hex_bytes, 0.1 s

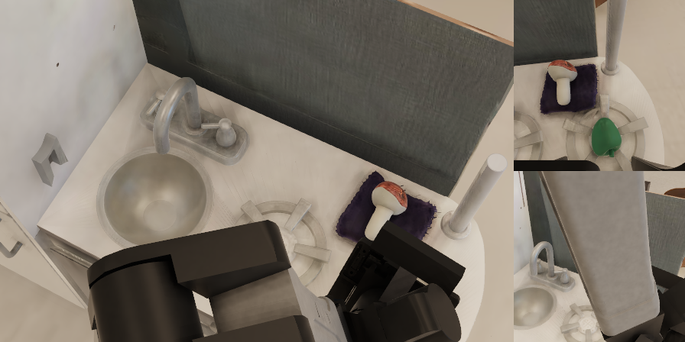R 151 892 229, 39 70 60, 83 2 -56, 71. Camera 971, 0 91 42, 100 0 0

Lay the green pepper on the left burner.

8008008008027F7803083
